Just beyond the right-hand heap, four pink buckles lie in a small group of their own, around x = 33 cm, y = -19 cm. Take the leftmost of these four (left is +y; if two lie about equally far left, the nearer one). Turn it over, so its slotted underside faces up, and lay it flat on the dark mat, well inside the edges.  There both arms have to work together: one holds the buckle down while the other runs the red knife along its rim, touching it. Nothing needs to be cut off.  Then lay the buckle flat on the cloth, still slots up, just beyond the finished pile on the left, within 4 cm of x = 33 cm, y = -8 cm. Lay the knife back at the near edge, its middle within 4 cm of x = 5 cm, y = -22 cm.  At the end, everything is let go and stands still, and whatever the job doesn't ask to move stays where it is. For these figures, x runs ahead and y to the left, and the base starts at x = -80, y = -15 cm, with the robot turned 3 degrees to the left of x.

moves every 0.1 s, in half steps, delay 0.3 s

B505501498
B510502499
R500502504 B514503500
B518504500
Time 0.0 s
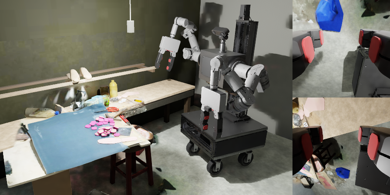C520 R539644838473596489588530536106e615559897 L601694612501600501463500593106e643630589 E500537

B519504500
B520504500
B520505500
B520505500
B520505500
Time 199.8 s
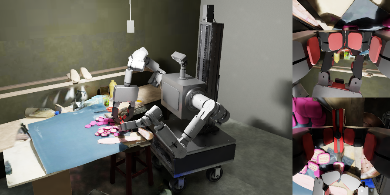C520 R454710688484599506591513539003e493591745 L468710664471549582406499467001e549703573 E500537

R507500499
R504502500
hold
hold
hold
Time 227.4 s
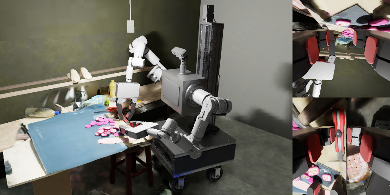C520 R458712708488599494590513541046e491573772 L465705657446526580417501444070e574717593 E500537

hold
L500500500500500500507
hold
hold
L500500500500500500510
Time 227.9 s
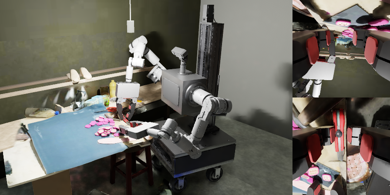C520 R458712708488599494590513541046e491573772 L465705657446526580417501444072e574717593 E500537

hold
hold
hold
hold
hold
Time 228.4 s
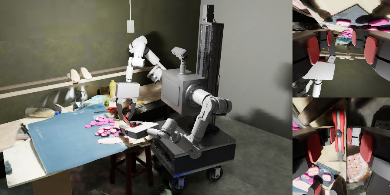C520 R458712708488599494590513541046e491573772 L465705657446526580417501444071e574717593 E500537

hold
hold
L500500500500500500508
hold
hold
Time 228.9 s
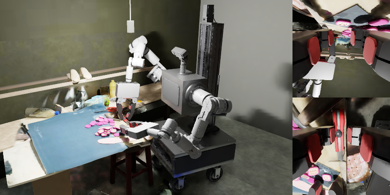C520 R458712708488599494590513541046e491573772 L465705657446526580417501444067e574717593 E500537

L500500500500500500507
hold
L500500500500500500506
hold
hold
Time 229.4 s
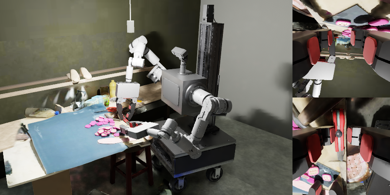C520 R458712708488599494590513541046e491573772 L465705657446526580417501444067e574717593 E500537

L500500500500500500508
hold
hold
L500500500500500500507
hold
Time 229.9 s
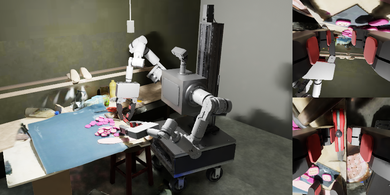C520 R458712708488599494590513541046e491573772 L465705657446526580417501444067e574717593 E500537

hold
hold
R500488500500500500508
R500476500500500500508 L500500500500500500507
R500456500500500500509
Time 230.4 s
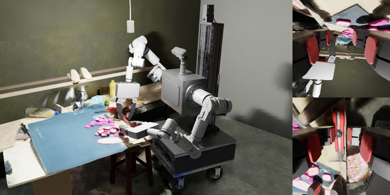C520 R458712708488599494590513541046e491573772 L465705657446526580417501444066e574717593 E500537

R500440500500500500516
R500420500500500500523 L500500500500500500510
R500408500500500500530
R500410500500500500526
R502416501500502500519
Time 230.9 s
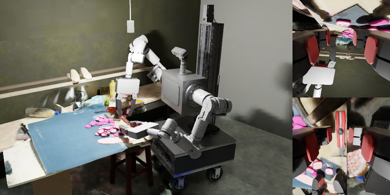C520 R458702708488599494590513541069e493572775 L465705657446526580417501444069e574717593 E500537

R502454501500502500506
R502488501 L500500500500500500507
hold
hold
L500500500500500500509
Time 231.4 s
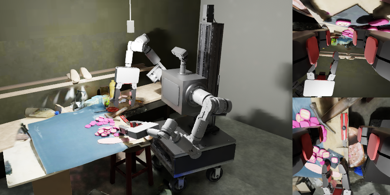C520 R457683707488599494591514540106e496570777 L465705657446526580417501444073e574717593 E500537

hold
hold
hold
hold
L500500500500500500507
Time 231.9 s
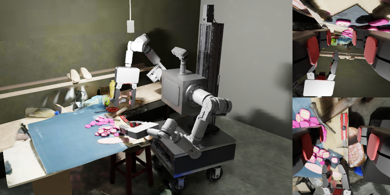C520 R457683707488599494591514540106e496570777 L465705657446526580417501444072e574717593 E500537

hold
hold
L500500500500500500510
hold
hold
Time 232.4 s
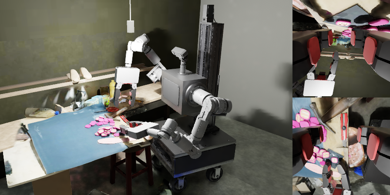C520 R457683707488599494591514540106e496570777 L465705657446526580417501444067e574717593 E500537

L500500500500500500506
hold
L500500500500500500505
hold
hold
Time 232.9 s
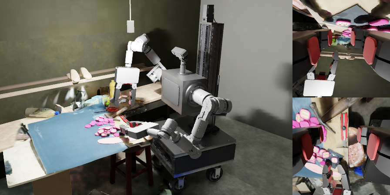C520 R457683707488599494591514540106e496570777 L465705657446526580417501444068e574717593 E500537

L500500500500500500508
hold
hold
L500500500500500500507
hold
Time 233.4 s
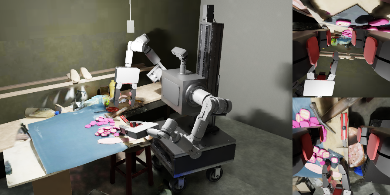C520 R457683707488599494591514540106e496570777 L465705657446526580417501444067e574717593 E500537

L500500500500500500505
hold
hold
L500500500500500500507
hold
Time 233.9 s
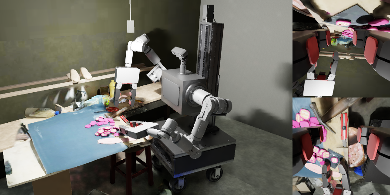C520 R457683707488599494591514540106e496570777 L465705657446526580417501444067e574717593 E500537

hold
L500500500500500500510
hold
hold
hold
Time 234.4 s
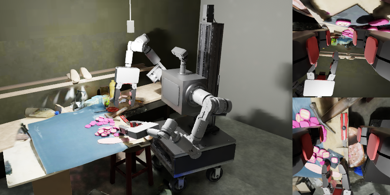C520 R457683707488599494591514540106e496570777 L465705657446526580417501444070e574717593 E500537

hold
L500500500500500500506
hold
hold
L500500500500500500510
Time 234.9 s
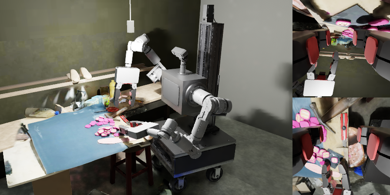C520 R457683707488599494591514540106e496570777 L465705657446526580417501444073e574717593 E500537

hold
hold
L498500499500500500506
hold
L500500500500500500506
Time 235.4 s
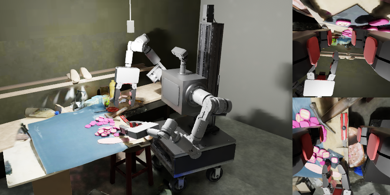C520 R457683707488599494591514540106e496570777 L465705657446526580417501444070e574717593 E500537

hold
hold
L500500500500500500509
hold
hold
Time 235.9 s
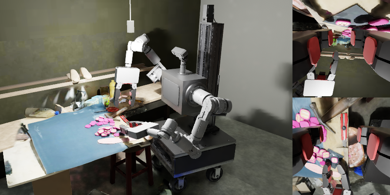C520 R457683707488599494591514540106e496570777 L465705657446526580417501444067e574717593 E500537

L501500498500500500507
hold
hold
hold
hold
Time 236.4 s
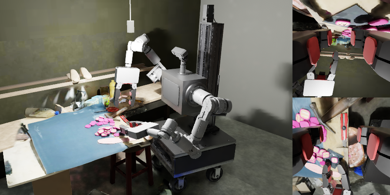C520 R457683707488599494591514540106e496570777 L465705657446526580417501444067e574717593 E500537

L500500500500500500507
hold
hold
L500500500500500500510
hold
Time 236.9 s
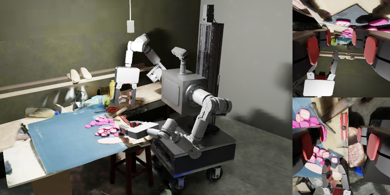C520 R457683707488599494591514540106e496570777 L465705657446526580417501444065e574717593 E500537

hold
L500500500500500500505
hold
L500500500500500500505
hold
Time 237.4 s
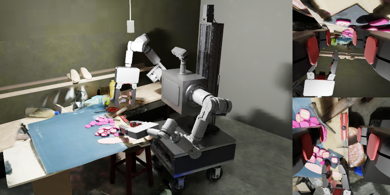C520 R457683707488599494591514540106e496570777 L465705657446526580417501444068e574717593 E500537

hold
L500500500500500500508
hold
hold
L500500500500500500507
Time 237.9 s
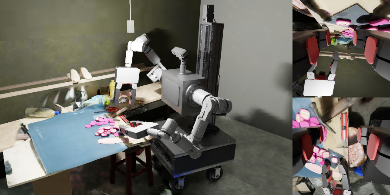C520 R457683707488599494591514540106e496570777 L465705657446526580417501444072e574717593 E500537

hold
hold
L499500502
L497504501500500500494
L498506499e513502475
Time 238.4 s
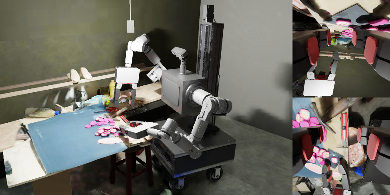C520 R457683707488599494591514540106e496570777 L465705657446526580417501444072e575717593 E500537

L500504500e515502469
L498504499
L499504502500500500510
L499502502
L499504502e508500480
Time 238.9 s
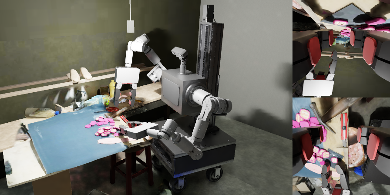C520 R457683707488599494591514540106e496570777 L464705656445525579418500443063e576717590 E500537

L498504499500500500505e510500476
L500506500
L499504502500500500506
L499504502
L498504499
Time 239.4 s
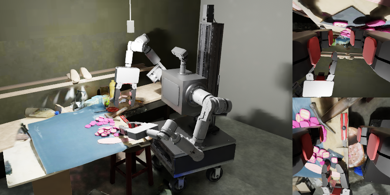C520 R457683707488599494591514540106e496570777 L464706657445525579418499443058e577717587 E500537

L498504499500500500509
L499504502e505500487
L499504502e507500488
L500506500500500500508
hold
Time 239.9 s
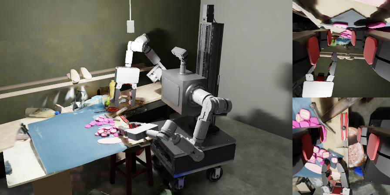C520 R457683707488599494591514540106e496570777 L463707657445525579418500443064e578717587 E500537

L499504502
L499504502
L500504500
L500504500500500500507
L500504500
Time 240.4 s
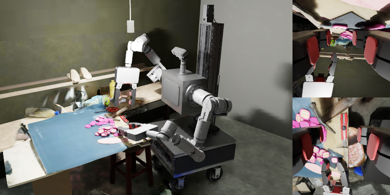C520 R457683707488599494591514540106e496570777 L463708657445525579418500443065e579717586 E500537

L500504500
L500504500500500500508
L500506500
L499506502
L501506503500500500508
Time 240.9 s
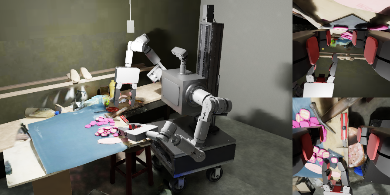C520 R457683707488599494591514540106e496570777 L463709657445525580418499443069e579718586 E500537

L502506501e506500492
L500506500e504500491
L500500500
hold
hold
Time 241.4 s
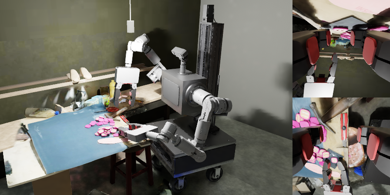C520 R457683707488599494591514540106e496570777 L463709657445524580418498443067e580718585 E500537

hold
L500502500500500500491
L500504500500500500491
hold
L500502500500500500492
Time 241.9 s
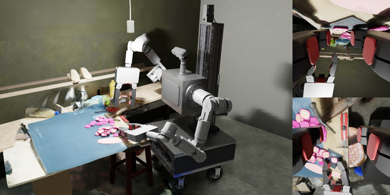C520 R457683707488599494591514540106e496570777 L463709657445525580418499443059e580718585 E500537

L500502500500500500486
hold
hold
hold
hold
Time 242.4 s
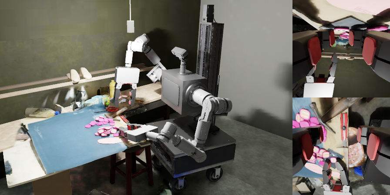C520 R457683707488599494591514540106e496570777 L463709657444524579418498443048e581718585 E500537

hold
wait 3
L500498500
L500494500
L502488501
L502484501
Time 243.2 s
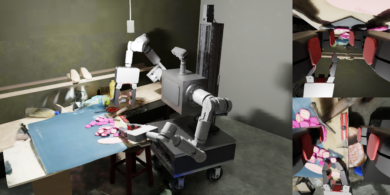C520 R457683707488599494591514540106e496570777 L463709657444524579418498443047e580718585 E500537

L500468500
L498454499
L497468501
L499490502
hold
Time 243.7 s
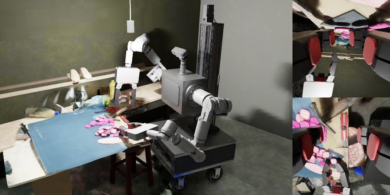C520 R457683707488599494591514540106e496570777 L464706657445525580418500443047e579717584 E500537

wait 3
L491494496496500498500
L480488492495498496500
L474484489493498495500
L477486488493498495500
L476486490493500497500
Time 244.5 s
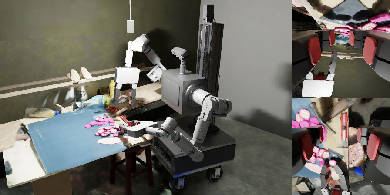C520 R457683707488599494590514540106e496570777 L462702657445527579418500443047e575715583 E500537

L476486490493500497500
L476486490493498495500e457476504
L485492494e470486514
L484494496496500498500
L477494493496500498500
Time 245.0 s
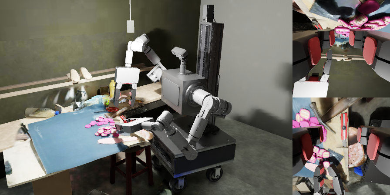C520 R457683707488599494590514540106e496570777 L456699654445534577419500442047e565709579 E500537

L472494489494498498500
L472496489495498496500
L472496489495498496500
L473496491e470476505
L473496491494500498500e472476506
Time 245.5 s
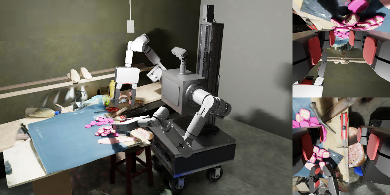C520 R457683707488599494590514540106e496570777 L450698652445539574419500441047e558704578 E500537

L483496495
L480496492
L476498490
L473498491
L473496491
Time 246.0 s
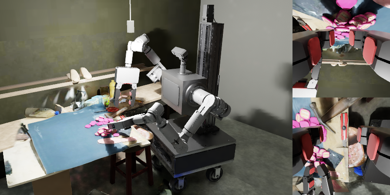C520 R457683707488599494590514540106e496570777 L445697650446543572419499441047e551699578 E500537

L473498491
L472498490
L472498490
L481498494
L481498494
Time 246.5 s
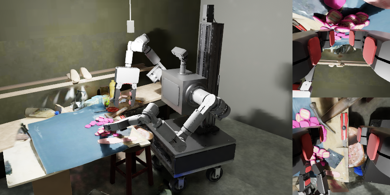C520 R457683707488599494590514540106e496570777 L438699647447544572419500441047e548695577 E500537

L475498492
L472496490
L473496491
L473498491e491476481
L473498491e489474478
